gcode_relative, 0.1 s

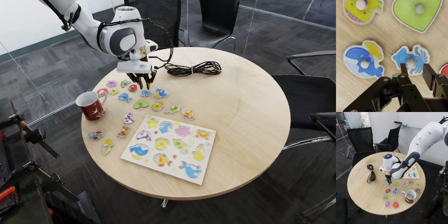R 670 136 38, 0 0 -100, -65 76 0, 30. Camera 341 -493 589, 39 56 -73, 75 -65 -9

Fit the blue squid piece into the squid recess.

G91 G1 X0.0 Y-0.2 Z-2.7 A0.0 B0.0 C0.0 S30.4
